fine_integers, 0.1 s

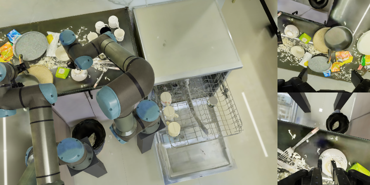R 426 -11 135, -1 0 -100, 7 100 0, 19. L 379 266 428, 48 0 -88, 0 100 0, 88. Camera -331 16 1489, 32 -17 -93, -47 -89 0
42593,-1148,13536,-1143,-31338,24,1945,37928,26638,42844,29,26407,9,8758

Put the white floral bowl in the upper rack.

43684,-460,12409,-3887,-31190,-57,2928,37929,26641,42845,29,26406,10,8760
